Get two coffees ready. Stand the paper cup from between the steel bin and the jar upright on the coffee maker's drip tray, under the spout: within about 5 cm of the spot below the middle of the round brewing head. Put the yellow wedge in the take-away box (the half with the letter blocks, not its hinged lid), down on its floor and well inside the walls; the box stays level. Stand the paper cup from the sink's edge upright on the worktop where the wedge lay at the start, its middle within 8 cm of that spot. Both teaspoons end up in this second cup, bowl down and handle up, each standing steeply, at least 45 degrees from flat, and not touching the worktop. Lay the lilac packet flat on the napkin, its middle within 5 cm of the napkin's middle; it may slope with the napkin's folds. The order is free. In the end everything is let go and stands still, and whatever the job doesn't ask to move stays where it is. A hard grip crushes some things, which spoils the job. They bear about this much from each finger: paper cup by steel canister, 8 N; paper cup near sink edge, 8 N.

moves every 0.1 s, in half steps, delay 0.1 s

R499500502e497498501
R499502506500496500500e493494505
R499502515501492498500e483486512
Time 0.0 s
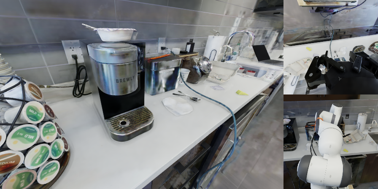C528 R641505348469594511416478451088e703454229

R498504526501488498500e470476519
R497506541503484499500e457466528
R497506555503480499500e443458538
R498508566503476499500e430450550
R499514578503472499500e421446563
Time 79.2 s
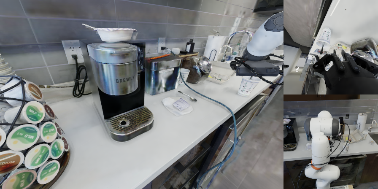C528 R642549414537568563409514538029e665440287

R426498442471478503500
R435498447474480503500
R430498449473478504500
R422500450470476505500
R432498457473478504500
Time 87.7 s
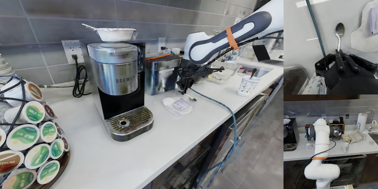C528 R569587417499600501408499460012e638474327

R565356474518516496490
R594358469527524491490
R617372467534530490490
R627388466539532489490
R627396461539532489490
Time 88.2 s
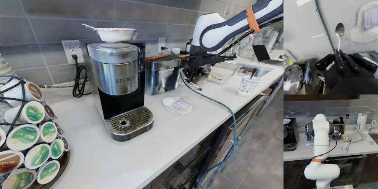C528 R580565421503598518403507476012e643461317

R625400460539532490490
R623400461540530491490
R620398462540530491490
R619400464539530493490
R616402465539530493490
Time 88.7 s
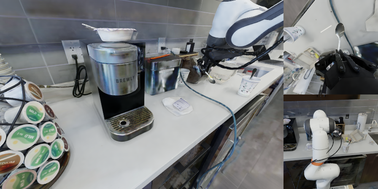C528 R601549421516590541401517501012e652448302

R611414467537528494490
R605426470534526495490
R590442472530522495490
R591450475530520495490
R594454478530520495490
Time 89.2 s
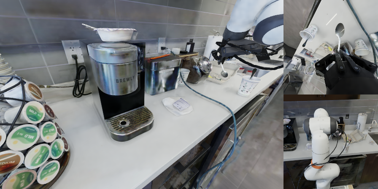C528 R618537422527579555404517522012e660442293

R593456480528520494490
R598460483526520493490
R605462484526522493490
R606464486527522491490
R608464485529522492490
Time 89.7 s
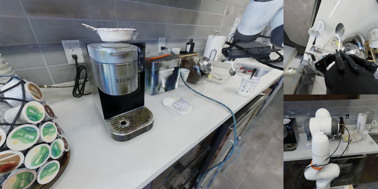C528 R634533423537568563409514538012e664440288

R609466488529522492490
R607466487529520492490
R607464487529520492490
R607464487530522490490
R605464488530522490490
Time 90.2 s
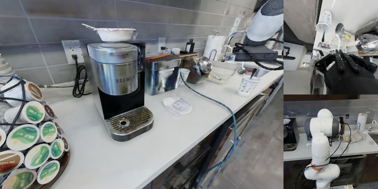C528 R653530425549555568416509553012e667440287

R604466490530522490490
R604468490530522490490
R601468491529520492490
R577502490523516494490
R556536488517510493490
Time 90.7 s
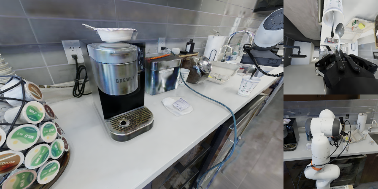C528 R671528427560543568425501566012e667440288

R536562487513506493490
R522578488508504493490
R512578490505502494490
R508566493505500494490
R504538496505500494490
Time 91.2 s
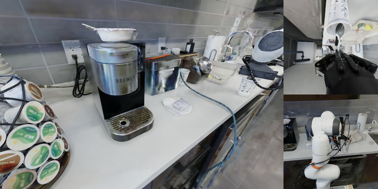C528 R674544425562540567427499568012e665442294

R504526496505500494490
R502518496505498494490
R499514497505498494490
R499506497505498494490
R499504497504498493490
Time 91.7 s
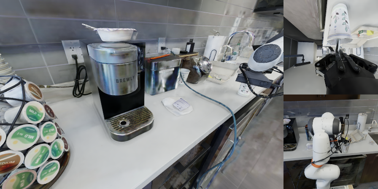C528 R675552425563540567427499569012e662444299

R501500498504498493490
R500500500505498494490
R500496500505498494490
R499496502505498494490
R497496501505498494490
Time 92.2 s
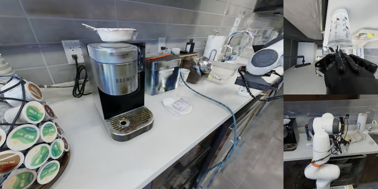C528 R675556424563540567428500569012e661445301

R497494501505496494490
R499492502505496494490
R499488502504498496490
R499484502503498495490
R499482502503498495518
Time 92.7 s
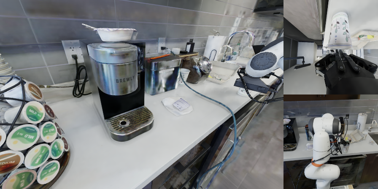C528 R675558424563539567427499569012e661446302

R499482502503498495518
R499482502503498495518
R499482502503498495517
R502486501502498496507
R502490501
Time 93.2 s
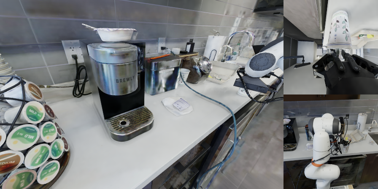C528 R674556424564537568427500568030e661446302

R503492499
R501494498
R502494496
R500498496
R500500496
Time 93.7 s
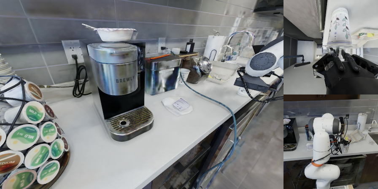C528 R674555425563537568427500568029e661446302

R500502496
R500502496
R501502494
R500502496
R502502496
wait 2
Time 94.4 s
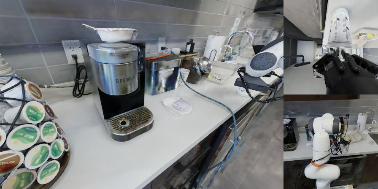C528 R674555424563537568427500568029e662445300

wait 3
R487484487
R472470470
R448460460497492501500
R432456452494486504500
R433462455492484503500
R427476463487476504540
R421492474481468506540
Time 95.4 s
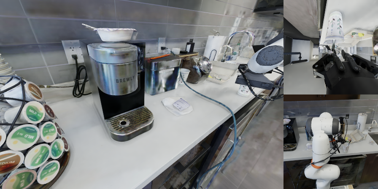C528 R663548419556539574420502560031e664442293

R414502483478460509540
R411504491478456509540
R411502493478454507538
R414504497478454507529
R416504498478454507520
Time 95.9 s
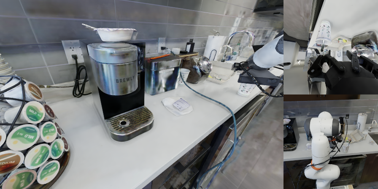C528 R645548416532552580406505534077e666440287

R417502500478454507511
R413502508481452506500
R410502515481452506500
R408508523483452507500
R404516530484454505500
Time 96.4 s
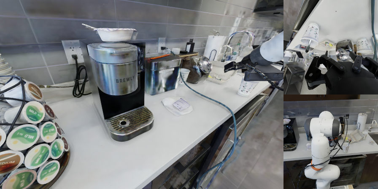C528 R628548413504563578400504502088e667440287

R429520534487466504500
R428532544489468504500
R422538552491466504500
R424540553493468505500
R419546562495472506500
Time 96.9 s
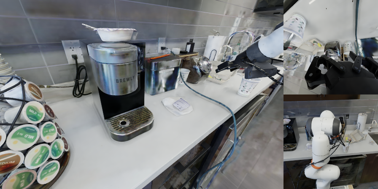C528 R615550416485567573403503477088e665442295

R414552568496474507500
R407558574497474510500
R425550565497482510500
R428552567496484512500
R432552564496486512500
